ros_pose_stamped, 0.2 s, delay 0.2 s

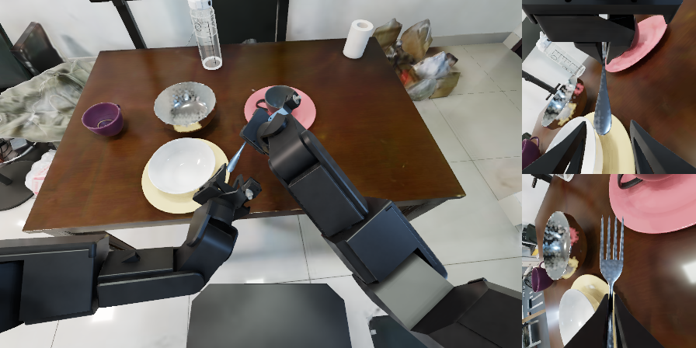R 577 48 113, 60 44 -67, -24 -70 -67, 5. L 480 94 95, 96 -13 -23, -25 -71 -66, 43. Base. Camera 218 26 548, 50 0 -87, 0 -100 0
right_pose: {position: {x: 0.5773, y: 0.0482, z: 0.1134}, orientation: {x: -0.886, y: 0.224, z: -0.258, w: 0.313}}
right_gripper: {position: 0.0054}
left_pose: {position: {x: 0.4798, y: 0.0937, z: 0.0949}, orientation: {x: -0.709, y: 0.335, z: -0.591, w: 0.187}}
left_gripper: {position: 0.0427}
base: {forward: 0.0000, left: 0.0000, turn_left: 0.000}

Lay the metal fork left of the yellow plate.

right_pose: {position: {x: 0.5772, y: 0.0485, z: 0.1135}, orientation: {x: -0.886, y: 0.224, z: -0.258, w: 0.313}}
right_gripper: {position: 0.0000}
left_pose: {position: {x: 0.4903, y: 0.0909, z: 0.0915}, orientation: {x: -0.709, y: 0.336, z: -0.591, w: 0.187}}
left_gripper: {position: 0.0438}
